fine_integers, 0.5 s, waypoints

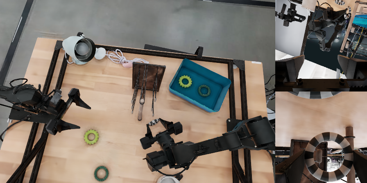R -17 -54 60, 71 44 -55, -51 86 3, 60. L -50 222 212, -22 -97 0, 93 -22 -28, 80. Camera -168 18 910, 32 2 -95, 11 -99 2
-1692,-5374,5970,-5531,20996,3366,6013,-5000,22234,21234,12469,13276,-15808,7980

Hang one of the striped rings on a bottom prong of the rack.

1513,-4931,5799,-5602,20837,3505,1910,-4998,22236,21248,12479,13275,-15794,7980
